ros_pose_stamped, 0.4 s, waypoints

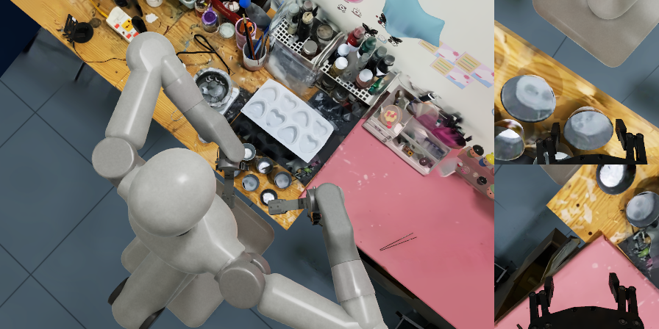R 285 -238 139, 0 0 -100, 64 77 0, 70. L 224 43 36, 0 0 -100, -64 77 0, 70. Camera 62 -170 1487, 14 13 -98, 66 -75 0
right_pose: {position: {x: 0.2848, y: -0.2385, z: 0.1393}, orientation: {x: 0.341, y: 0.940, z: -0.001, w: 0.002}}
right_gripper: {position: 0.0700}
left_pose: {position: {x: 0.2237, y: 0.0434, z: 0.0359}, orientation: {x: -0.343, y: 0.940, z: 0.000, w: 0.000}}
left_gripper: {position: 0.0698}

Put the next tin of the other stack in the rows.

right_pose: {position: {x: 0.2850, y: -0.2385, z: 0.1394}, orientation: {x: 0.342, y: 0.940, z: 0.000, w: 0.002}}
right_gripper: {position: 0.0704}
left_pose: {position: {x: 0.2292, y: 0.0671, z: 0.0571}, orientation: {x: -0.343, y: 0.939, z: -0.001, w: 0.000}}
left_gripper: {position: 0.0704}
